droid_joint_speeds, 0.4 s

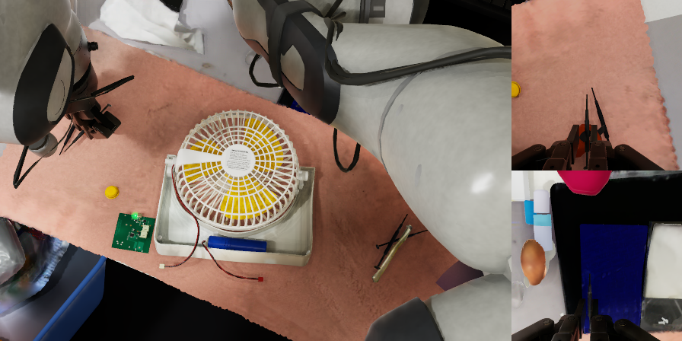R joints 41 55 -14 -75 18 123 30, 609 88 24, -10 1 -100, -13 -99 0, 10. L joints 4 17 1 -147 -7 166 -150, 440 349 21, 1 -1 -100, 30 95 -1, 16. Camera 153 48 867, 34 8 -94, 32 -95 4

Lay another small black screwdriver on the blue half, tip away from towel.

[0.00, -0.05, -0.01, -0.01, -0.01, -0.04, 0.00, 0.88, 0.00, 0.00, 0.00, 0.00, 0.00, 0.00, 0.00, 1.00]
